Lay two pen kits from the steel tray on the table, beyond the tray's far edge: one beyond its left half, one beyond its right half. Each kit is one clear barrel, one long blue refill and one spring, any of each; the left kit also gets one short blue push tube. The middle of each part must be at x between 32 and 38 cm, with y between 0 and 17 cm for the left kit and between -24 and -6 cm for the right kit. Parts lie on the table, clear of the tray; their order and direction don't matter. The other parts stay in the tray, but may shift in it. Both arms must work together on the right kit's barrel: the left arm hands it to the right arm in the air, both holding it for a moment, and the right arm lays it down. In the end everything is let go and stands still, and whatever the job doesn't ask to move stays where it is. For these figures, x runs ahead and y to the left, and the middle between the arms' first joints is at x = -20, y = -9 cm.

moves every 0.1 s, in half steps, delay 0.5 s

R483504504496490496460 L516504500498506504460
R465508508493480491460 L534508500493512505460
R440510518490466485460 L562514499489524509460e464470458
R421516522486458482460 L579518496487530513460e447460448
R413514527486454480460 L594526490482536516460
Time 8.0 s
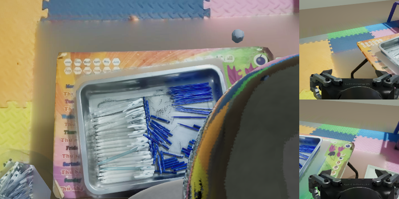C569 R601749326475559576595499532104e612670186 L406748319527558577594500467104e456700205

R413514525486452480460 L602526491482538516466
R413514525486452480476 L603520497482538514481e441470484
R415516527486452478489 L603522497482536514493e432470493
R415518525486452478500 L601524493482538516500
R417516527486452478500 L605522493482538516500
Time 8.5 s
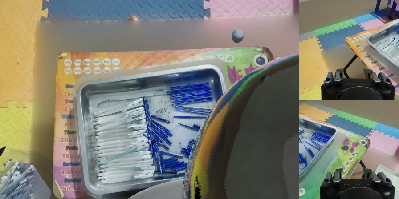C569 R588753329465570562583493556043e624672197 L418752318534567566587504451043e450696200

R419518528484452478500 L603518499484538516500
R420518530486452478500 L602518501486538515500e434494553
R424520530486454478500 L592520502487536513500e433496563
R427522529486456480500 L578520500487534513500
R439520524487468487500 L564518501491522507500
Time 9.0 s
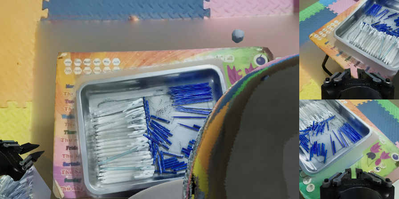C569 R566758334459585533549490587011e638678230 L442759316540582541566505425018e437691199

R460520520491476489500 L552516501496512504500
R452530517497488494500 L555524498498504502500
R438538520 L564526499e517516514
R446538512 L553524497e515514510
R463532512 L534518500
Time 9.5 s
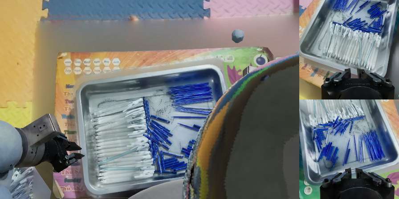C569 R546763339467594505508498600011e631687266 L464764316538590518541501409018e425691212

R483518508e472518501 L516508502
R494506501e484512496 L506502501
hold
hold
hold
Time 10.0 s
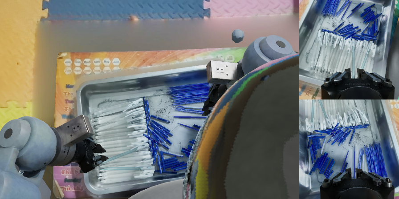C569 R533771344470596501500500600011e620691279 L477770315538591516538501407018e427694216

R486522501 L506514505
R474544501 L513528507
R476548497 L519536506
R488540499 L519538508498502500500
R496524500e473518485 L514532505
R498514498e476518483 L508524505e528514503
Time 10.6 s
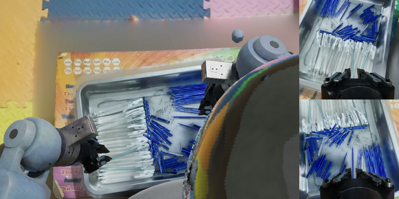C569 R532773345471596501501499600011e616693279 L478771316538591516538501408018e428695216

R498508498 L502516500e526512497
R500508500 L502510500
R500504500 L498506498
hold
hold
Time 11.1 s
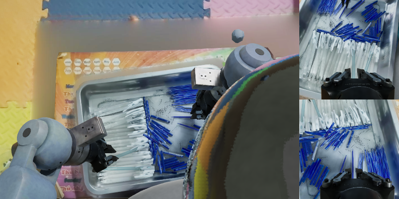C569 R528781345471596501500499600011e610697278 L482779317538591515537500407018e432698219

hold
R500502500500498500489 L500500498500500500483
R500502500500498500489 L500500498500500500483
R500502500498500500495 L500500500500500500491
L500500500500500500495
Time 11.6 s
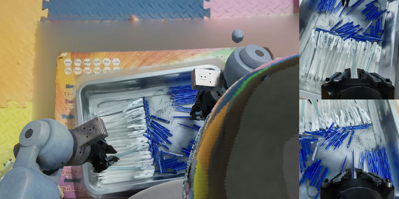C569 R527782345471596500501500600011e608698276 L482781318538591515537500407018e435699219

R500492500e489510489 L500490500500500500495
R500482498e491508487 L500480500500500500495
R496450500 L498444500e496498496
R498426504 L498414500e488494497
R499448510 L499438506
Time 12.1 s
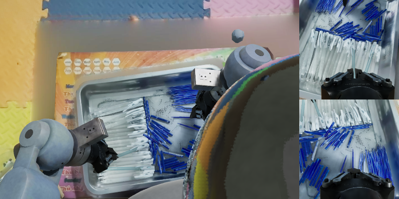C569 R527783345471596500500500600002e608698277 L482781317538591515537500407006e435699218

R499480508 L499478506
hold
hold
hold
hold
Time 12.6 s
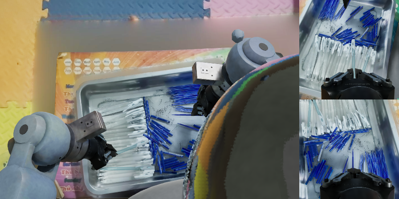C569 R527774344471596499500501600002e609698277 L482770317538591515538499407006e434698218

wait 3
R498490518 L495496530500504500495
R498480534 L488492557500508500495
R494470562502498500499 L477486600502510500495
R492466580 L475484626502514500495
R492470598500496500499 L471486644502516500495e470492656
R495480606500494500499 L469490646500516500495e469476660
R497494606 L463496645500518502495
R497508602498496500499 L469498644500518500495
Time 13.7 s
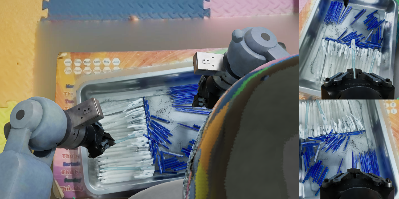C569 R528770349471596500500500600002e608696281 L481767325539591513534499406006e432699228

R498534580e457462568 L473504640500518500495
R502552561e462466552 L472510636498518500495e520432657
R509574527 L477542602498512500495e523438625
R501580510 L475574570498506504495
R500566498 L492586521
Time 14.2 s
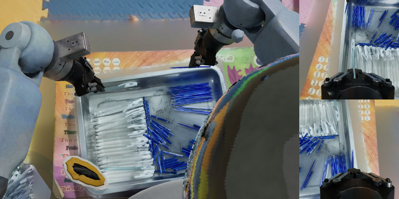C569 R526764374470595499495499600002e598690298 L474765359540591508518501402006e428696264

R500544496 L498576504
R500526498e497492510 L496550498
R498518498e501490510 L500530496
R506510501 L502510502
R504506500 L504502500
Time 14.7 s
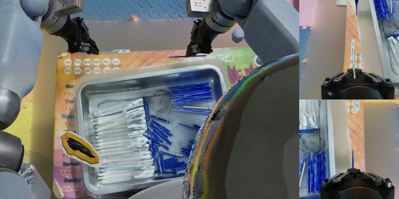C569 R525778385470596499494500600002e589685308 L469774385541591503505501400006e436685294

hold
hold
hold
hold
R498500500500498500514 L502500500500500498514
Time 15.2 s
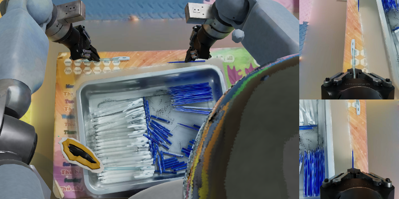C569 R525783385470596498495500600002e587684309 L468783385540591502505500400006e440683299

R498498500500498500510 L502500500500500498511
R498490498500500500507 L502490500500500500508
R498482498 L502482502
R502458500 L500464500
R502438500 L496452498
R497428492e548482503 L499434486e447500464
R494428483e552482501 L505422472e437500453
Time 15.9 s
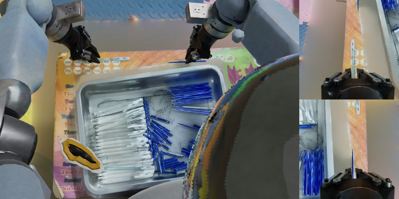C569 R525783385471596498494500600011e588684310 L468783385541591502505500400016e440683298

R499452474502484498500 L503448434
R493470471502472500500 L514470409
R493484449500460500500 L516492381500504498500
R495488431500450500500 L519496377e428500396
R491494417502446500500e532480505 L517500375500504500500e428486400
